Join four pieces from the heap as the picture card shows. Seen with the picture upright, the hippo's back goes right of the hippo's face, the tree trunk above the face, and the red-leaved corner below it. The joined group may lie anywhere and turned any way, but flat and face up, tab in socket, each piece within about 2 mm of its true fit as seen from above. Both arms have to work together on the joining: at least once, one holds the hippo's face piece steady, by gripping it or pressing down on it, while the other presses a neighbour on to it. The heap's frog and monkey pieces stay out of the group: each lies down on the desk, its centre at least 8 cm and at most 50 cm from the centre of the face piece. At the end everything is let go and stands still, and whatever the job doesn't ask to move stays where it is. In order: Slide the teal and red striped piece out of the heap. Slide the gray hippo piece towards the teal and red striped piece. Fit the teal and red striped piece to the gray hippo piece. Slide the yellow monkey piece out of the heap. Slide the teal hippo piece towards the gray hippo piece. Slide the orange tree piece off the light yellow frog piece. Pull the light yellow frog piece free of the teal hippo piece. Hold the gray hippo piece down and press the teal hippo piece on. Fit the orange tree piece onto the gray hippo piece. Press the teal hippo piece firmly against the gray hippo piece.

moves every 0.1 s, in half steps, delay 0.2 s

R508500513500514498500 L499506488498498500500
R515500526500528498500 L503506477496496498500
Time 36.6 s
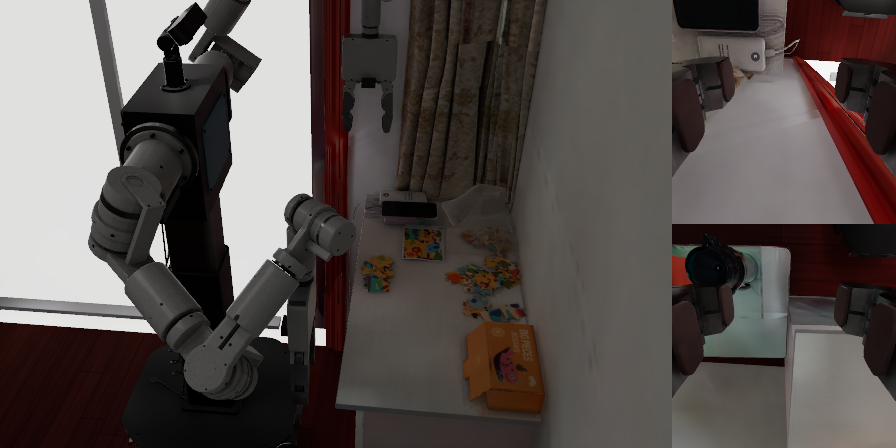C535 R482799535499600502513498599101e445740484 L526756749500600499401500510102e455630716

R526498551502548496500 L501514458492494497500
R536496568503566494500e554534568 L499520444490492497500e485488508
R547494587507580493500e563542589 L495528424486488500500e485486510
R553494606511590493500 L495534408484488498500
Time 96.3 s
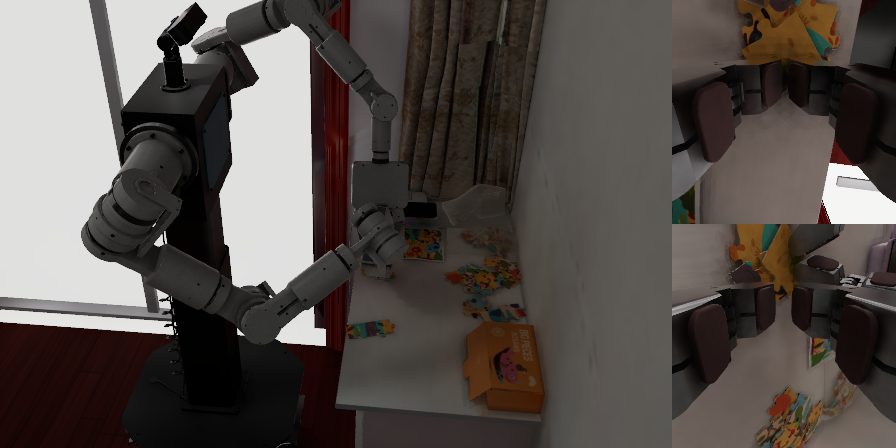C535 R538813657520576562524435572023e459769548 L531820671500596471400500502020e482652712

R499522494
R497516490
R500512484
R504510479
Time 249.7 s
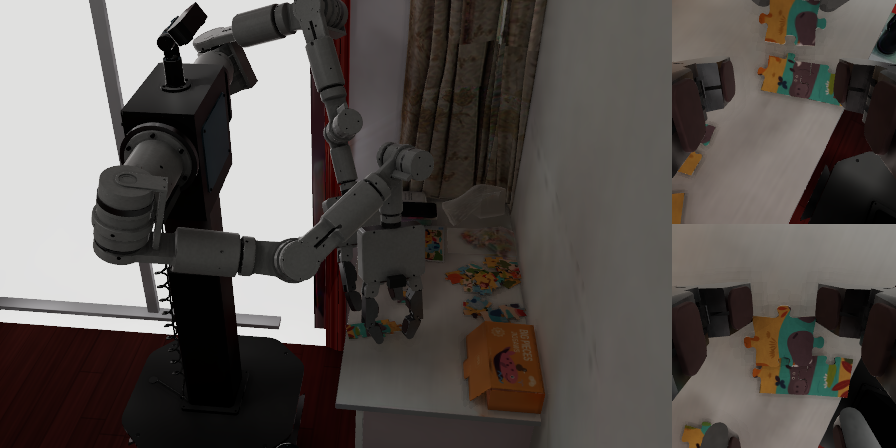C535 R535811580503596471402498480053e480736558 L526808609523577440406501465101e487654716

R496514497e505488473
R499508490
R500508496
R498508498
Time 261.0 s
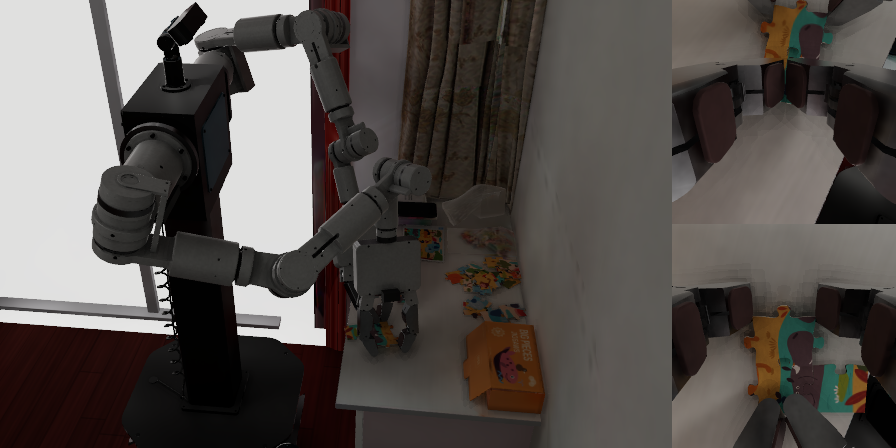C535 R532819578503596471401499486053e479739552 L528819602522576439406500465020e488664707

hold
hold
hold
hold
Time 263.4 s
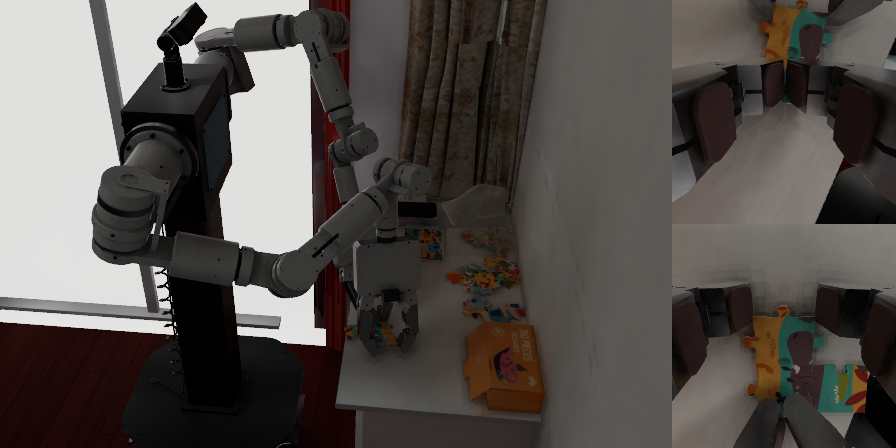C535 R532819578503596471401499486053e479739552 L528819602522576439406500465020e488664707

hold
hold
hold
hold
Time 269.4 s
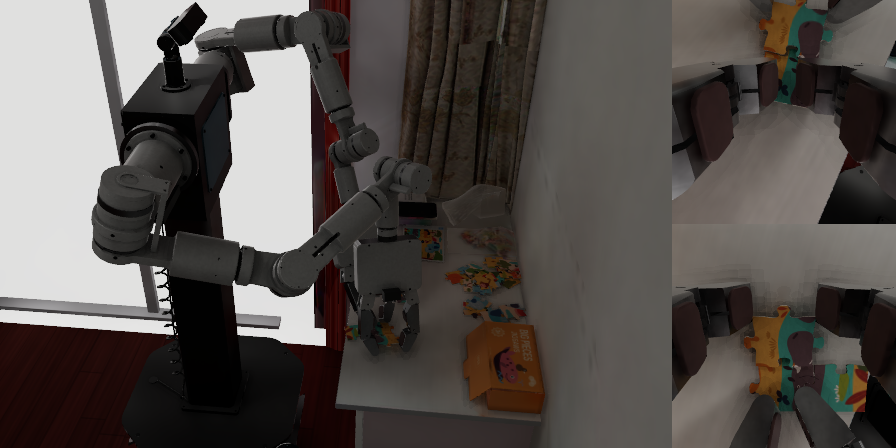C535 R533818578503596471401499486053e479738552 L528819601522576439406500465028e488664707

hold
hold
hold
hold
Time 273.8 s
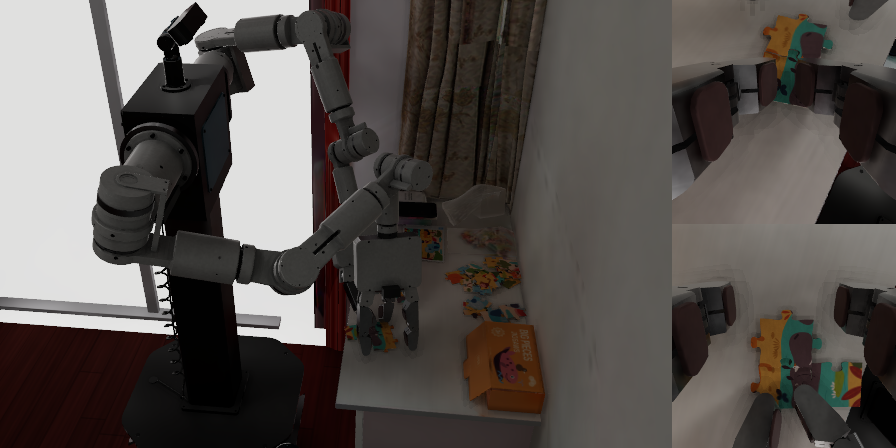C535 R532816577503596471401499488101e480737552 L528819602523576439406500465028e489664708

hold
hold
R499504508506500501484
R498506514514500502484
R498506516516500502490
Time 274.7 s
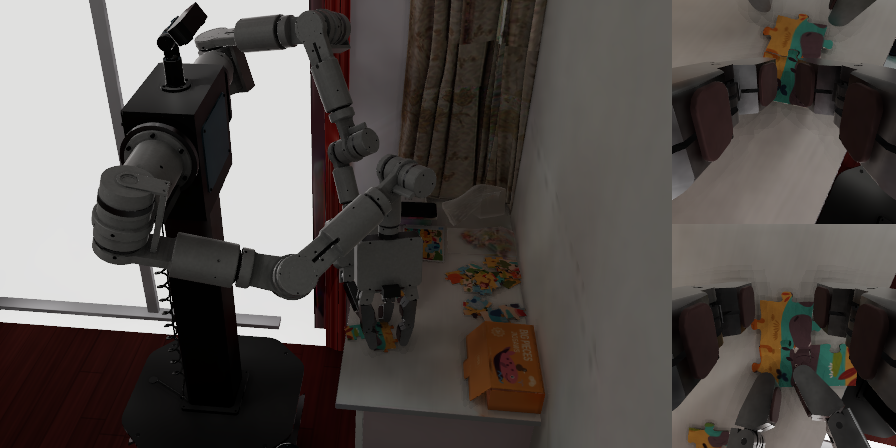C535 R531816582501599483401499488053e479739548 L528819602523576439406500465028e489664708

R498506514516502502483
R498506514516502502493
R498506514514500502486e487526493
R497510506508500501500e488524503
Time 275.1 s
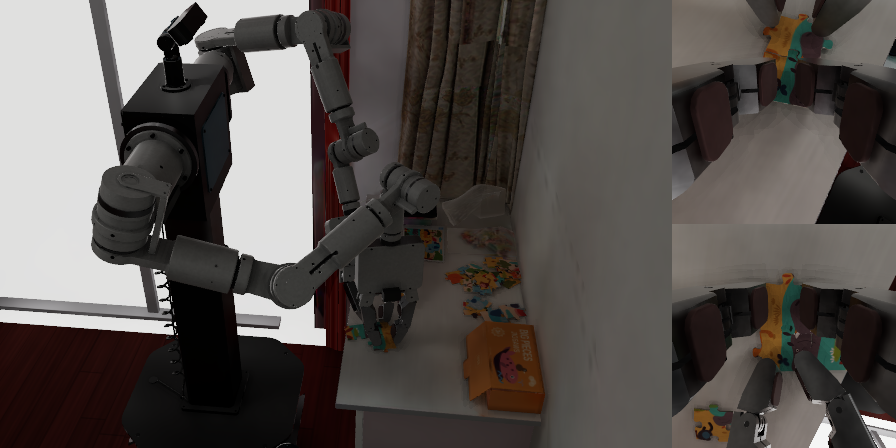C535 R531817585500600495401499488034e477742543 L528819602523576439406500465028e489664708

R495512505
R496510500
R498510498
R498508498
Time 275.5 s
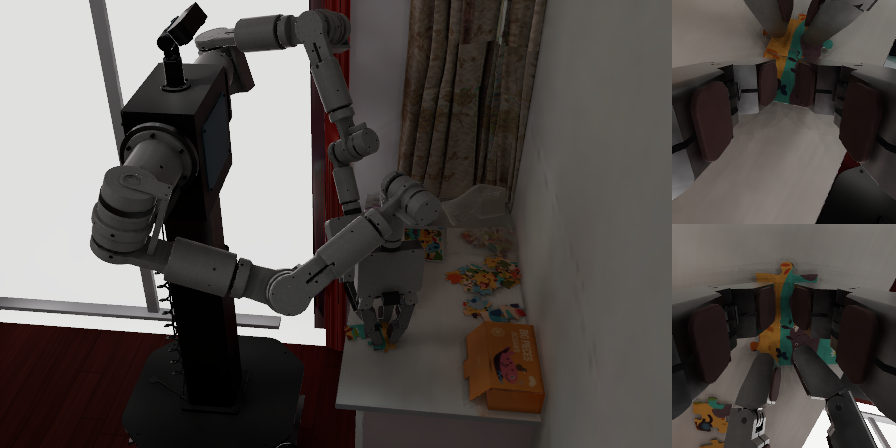C535 R530819587499600500401499488025e476746542 L528819602523576439406500465028e489664708

R498508498
R498506500
R498506498
R502504498500496500500
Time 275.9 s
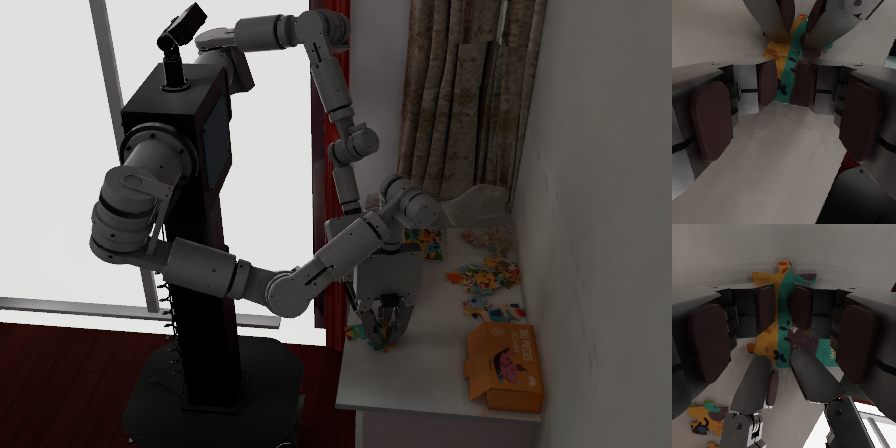C535 R530820587499600501401499488024e475747542 L528819602523576439406500465028e489664708

R504502498500494500500
R504500498
R504500500
R502502498
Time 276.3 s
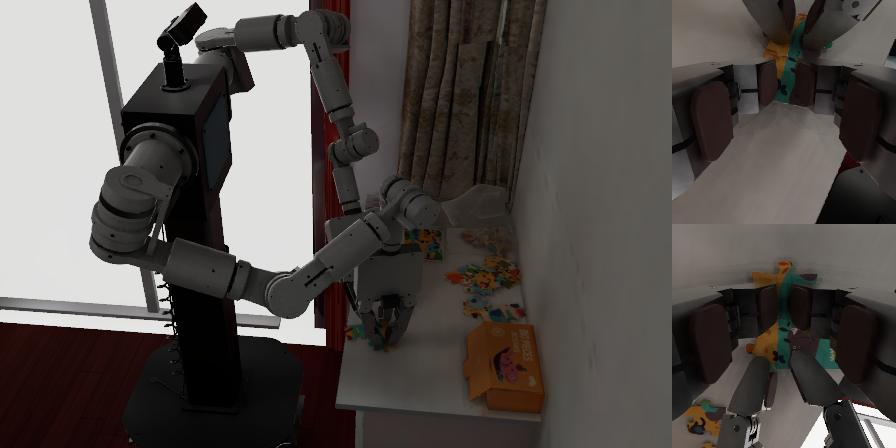C535 R530821587499600501401499485024e475747542 L528819602523576439406500465028e489664708

R498502496
R496500498
R496502500
R500502504
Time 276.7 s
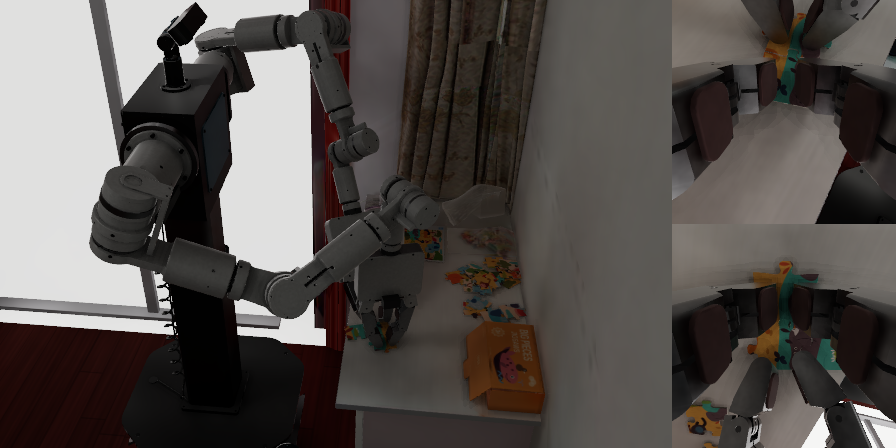C535 R530821587499600501401499485025e475747542 L528819602523576439406500465028e489664708

R503500506
hold
hold
hold
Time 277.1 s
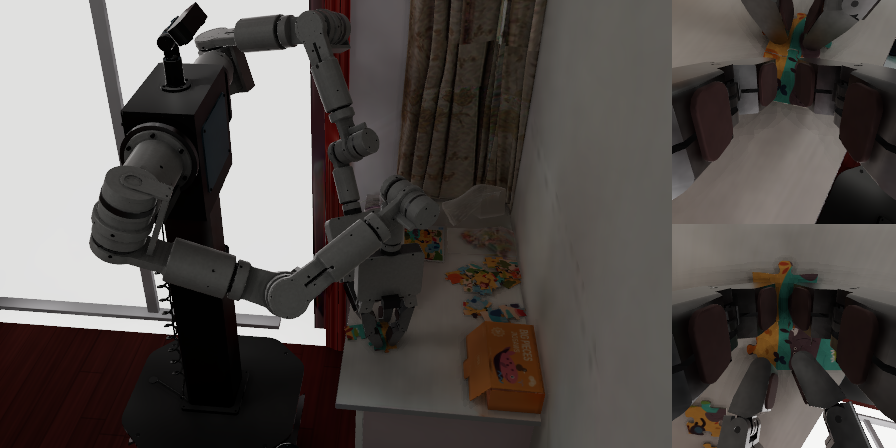C535 R530821587499600501401499485025e475747542 L528819602523576439406500465028e489664708

hold
R500496498
R500494498
R500490496500500500515
R501486494500500500515
R503486492500500500524
R503486490500500500520
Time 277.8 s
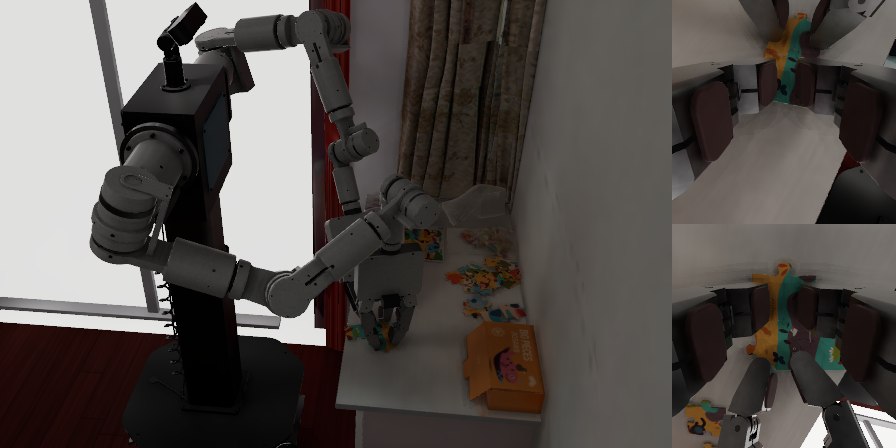C535 R530820586499600500401499485038e475746542 L528819602523576439406500465028e489664708

R503488488500500500520
R503490488500500500513
R501492488500500500519
R501492488500500500515e498504502
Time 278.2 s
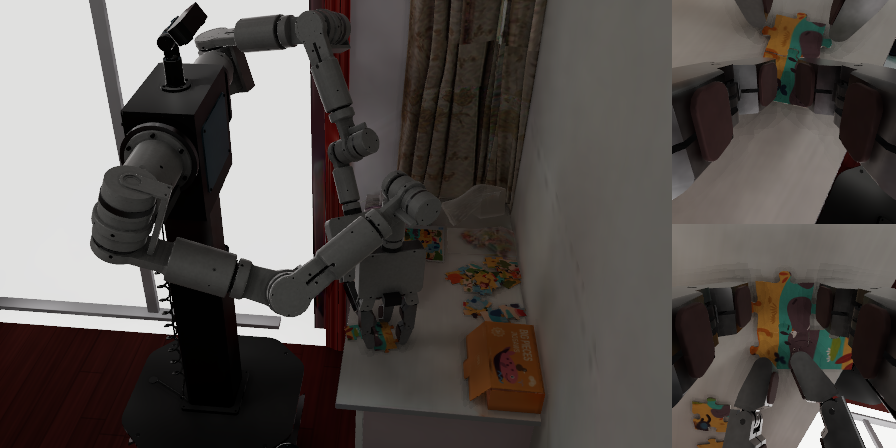C535 R531817584499600500401499485072e476745541 L528819602523576439406500465028e489664708

R503492490500500500515e498504504
R503492496500500500509
R502496496500500500507
R500498496500500500505
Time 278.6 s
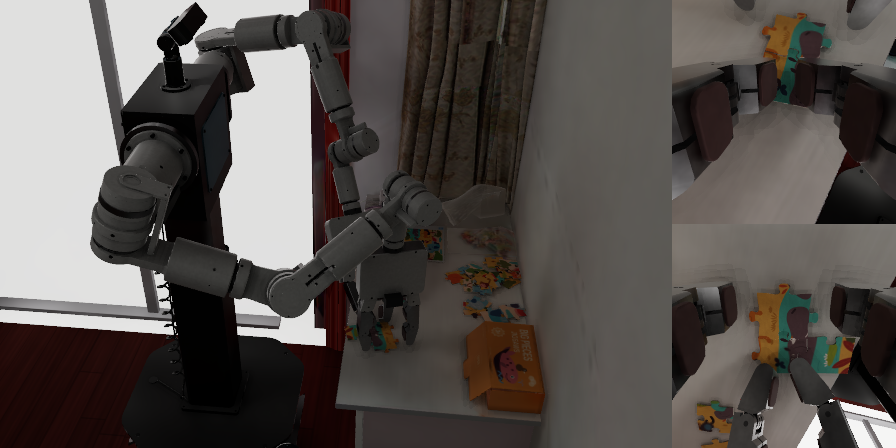C535 R531815582499600500401499485097e476745540 L528819602523576439406500465028e489664708

hold
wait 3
R502502504500500498478
R501506510500500498478
R500508514500500500483
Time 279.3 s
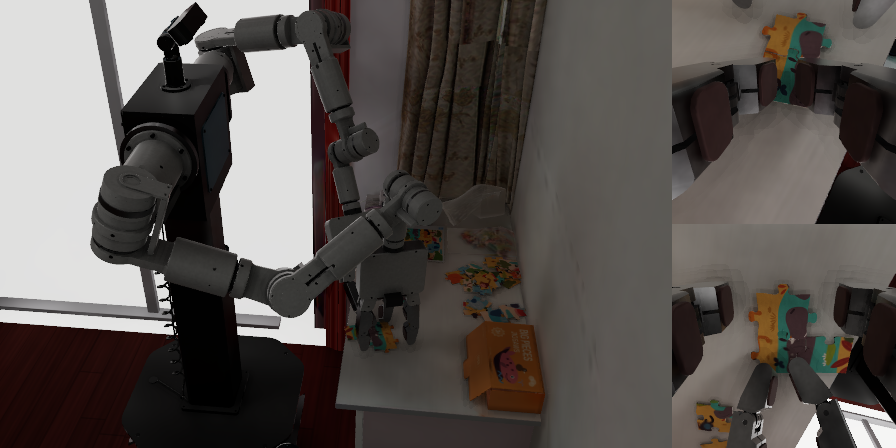C535 R531815582499600500401499485087e476745541 L528819602523576439406500465028e489664708

R502508514500500500476
R501508512500500500478
R501506512500500500482
R499508508
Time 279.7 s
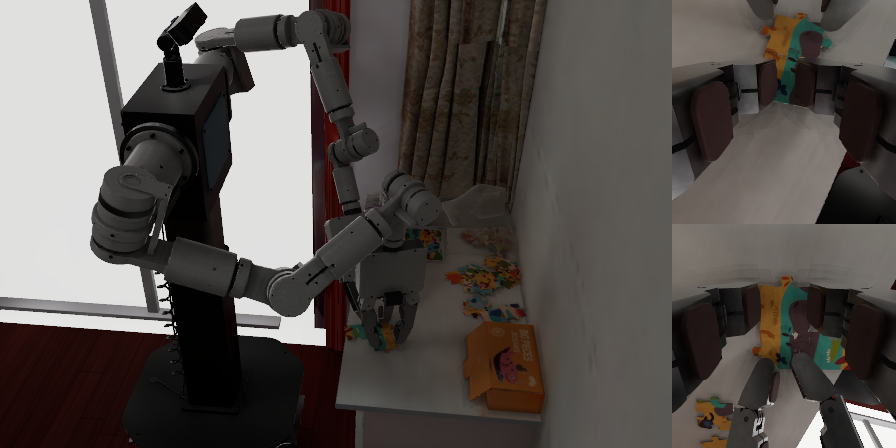C535 R531816584499600501401499485038e476745542 L528819602523576439406500465028e489664708

R499510506500500500490
R498512502500500500493
R496512500500500500506
R496510498
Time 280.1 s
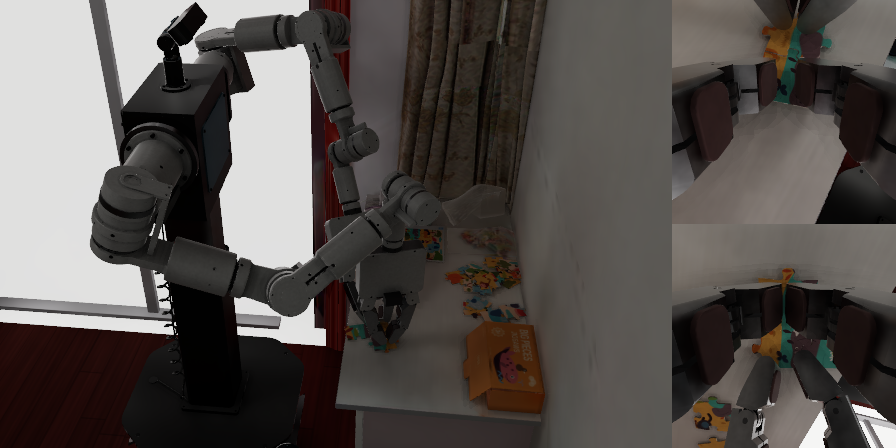C535 R531818585499600501401499485022e475746543 L528819602523576439406500465028e489664708

R498508498
R500506498
R498506498
R500506500
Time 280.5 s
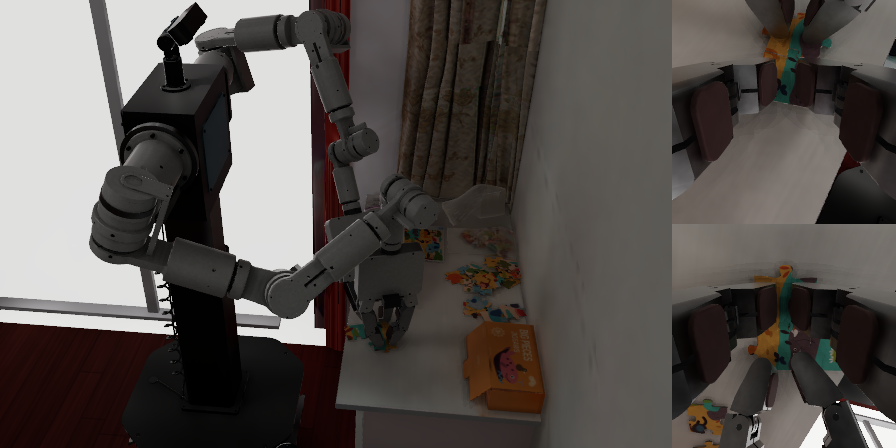C535 R531820586499600501401499484025e475747543 L528819602523576439406500465028e489664708

R502504502
R502502500
R504502500
R502502498
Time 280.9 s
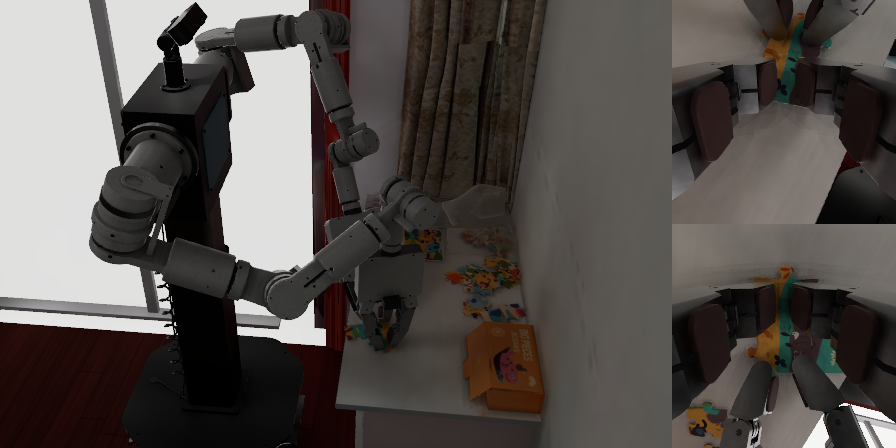C535 R531821586499600501401499485025e474748543 L528819602523576439406500465028e489664708

R498500496
R496500498
R494502503
R498502504
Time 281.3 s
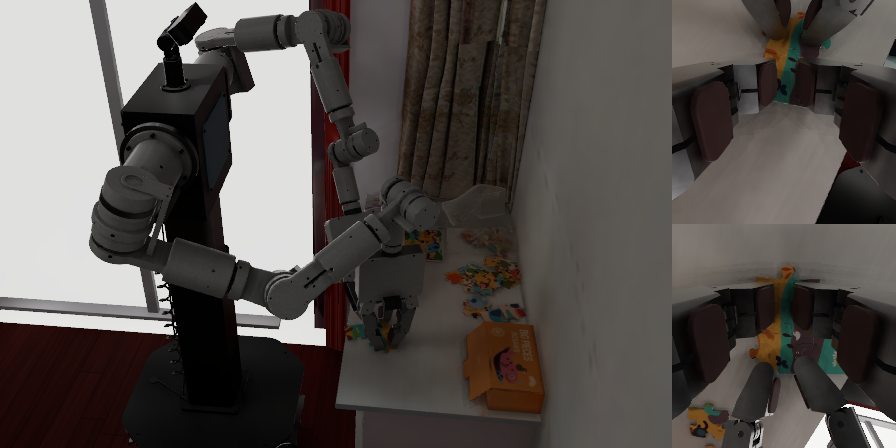C535 R531821586500600501401500485025e474748543 L528819602523576439406500465028e489664708

R502500504
hold
hold
hold
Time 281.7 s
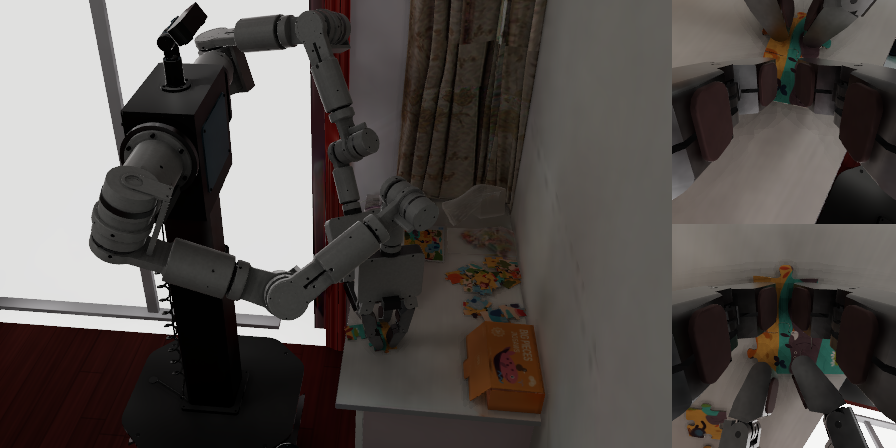C535 R531821586499600501401499485025e474748543 L528819602523576439406500465028e489664708

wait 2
R500496502
R500492500
R500490498500500500515
R500488496500500500515
R501486492500500500524
R503484488500500500520
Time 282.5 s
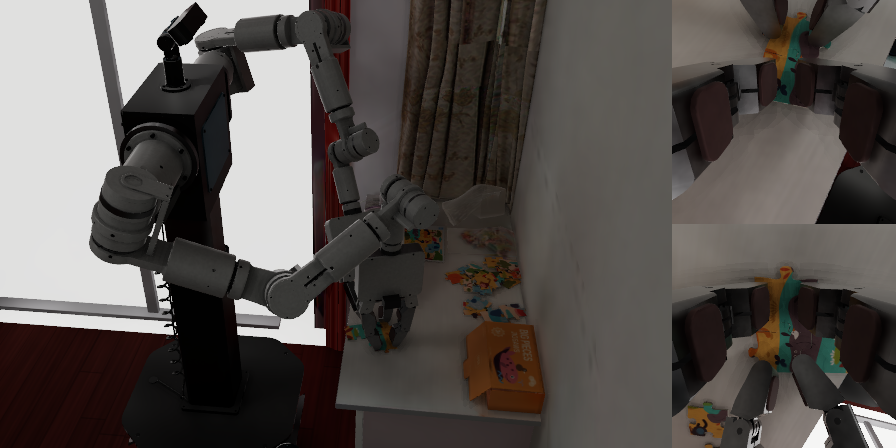C535 R531820585499600500401499485039e475747543 L528819602523576439406500465028e489664708

R503488488500502500520
R503492490500502500513
R503492488500500500519
R503490488500500500514
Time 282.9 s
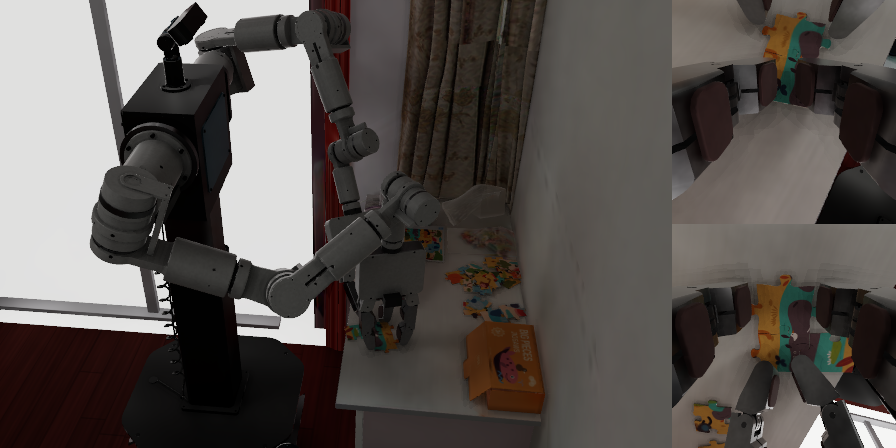C535 R531817583499600500401499485072e475746542 L528819602523576439406500465028e489664708

R501492490500500500514
R501494492500500500509
R501496494500500500507
R502496496500500500505
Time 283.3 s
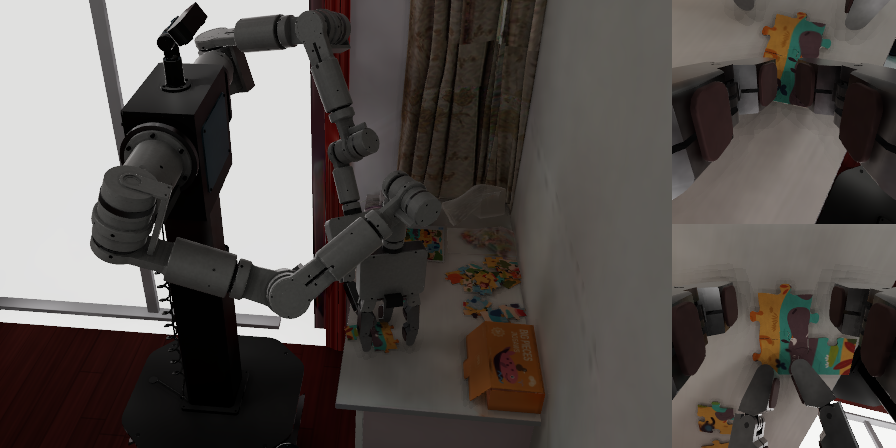C535 R531815581499600500401499486097e476745540 L528819602523576439406500465028e489664708

hold
hold
hold
hold
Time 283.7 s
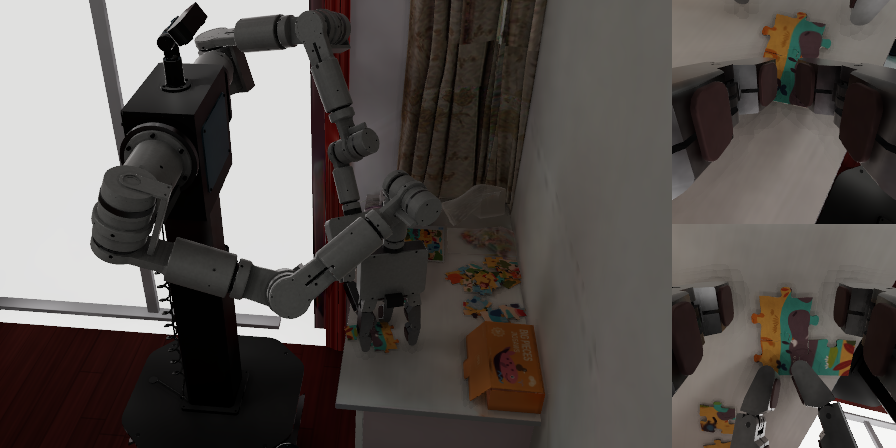C535 R532815581500600500401500485101e476745540 L528819602523576439406500465028e488664708

L502496500
L500492500
L500486502
L500480504
R494486499 L501476512502502500500
R486474498 L505476522504504500500
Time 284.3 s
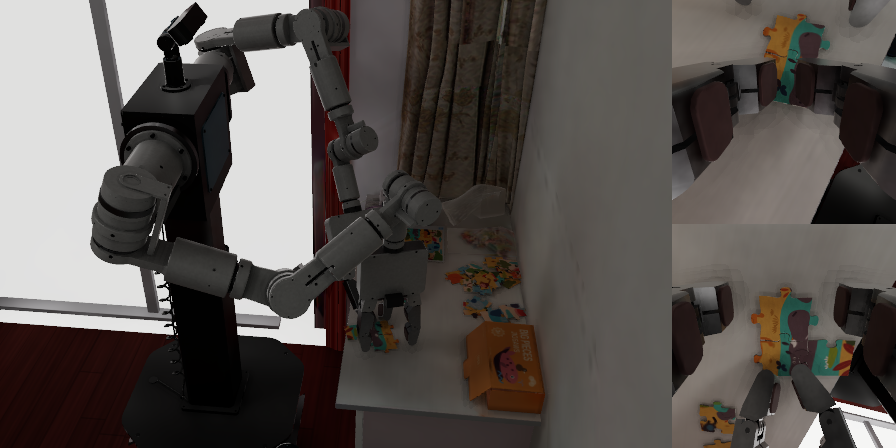C535 R532815581500600500401500485101e476745540 L527817602523576439407499464028e487662707

R488478518504494498500 L509476541508506501500
R492488537505490495500 L513474557510508503500
R494494567509484491500 L520470580514512500506e466460504
R495496591511480489500 L520468598516512502506e478460517
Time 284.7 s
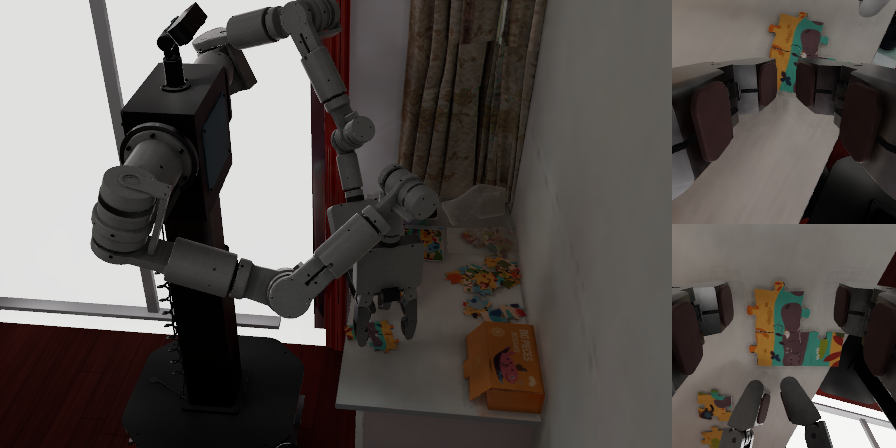C535 R530811582500600501401501483101e476745540 L527812609519579441406498467028e479655704

R491498612512474484500 L521472610520512502515
R491498624514470482500 L524480618522514501513
R489498628514470480500 L525486622522514501520e504478530
R489498628514470480500 L525490622520514502521e513482539
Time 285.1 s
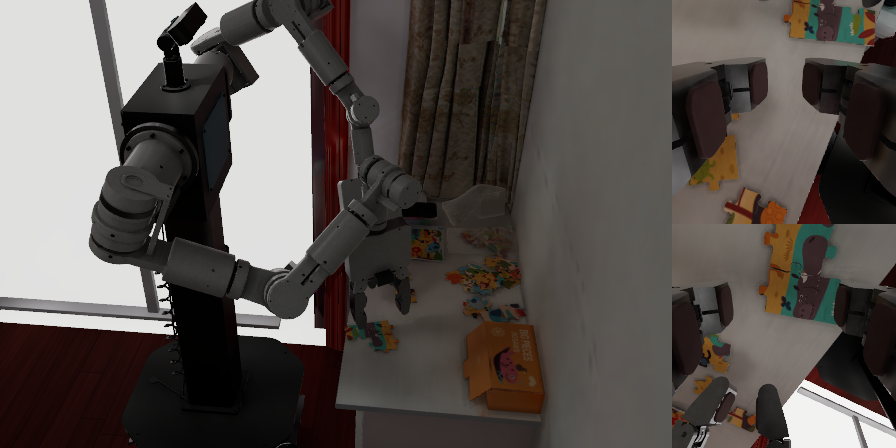C535 R529810602509599511406512468101e474750545 L530807630512586451403500477043e473648706

R487498628512470478500 L520488618518514502522
R487498628512472478500 L521490622520514502516
R487498630512472478500 L520490612521514504519
R487498628509472477500 L521492604519512504513
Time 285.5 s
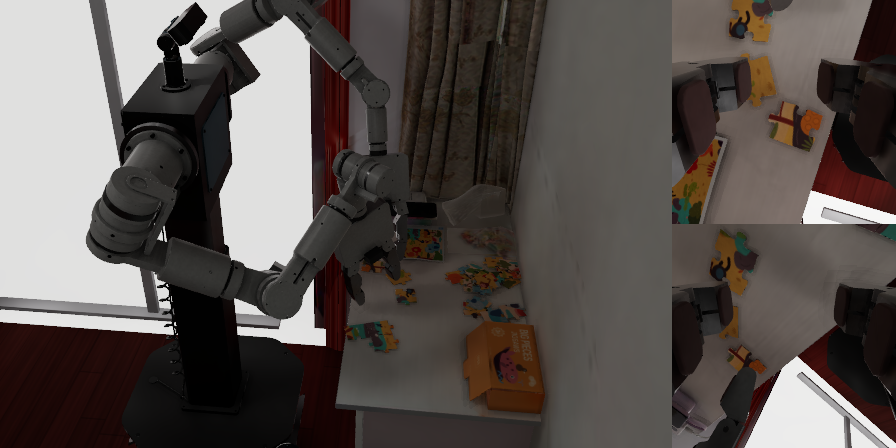C535 R527809629521595524419530450101e470756553 L534805656506593464401501488076e474645711

R489498612508476479500 L518494584514510502513
R489498596506480481500e495504509 L512496569510508503508
R492500565505486487500e503494496 L507498545508506501507
R497502539501490492500 L508498531506504499500e496508484
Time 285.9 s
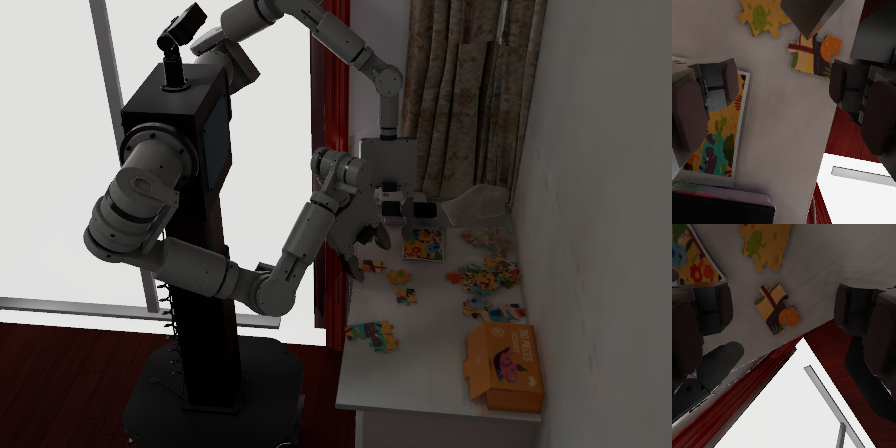C535 R525808655530589535436546439101e466761559 L537803676501597475400500497098e476645713

R498502516 L504498516e494508485
R498500504 L505500507
hold
hold
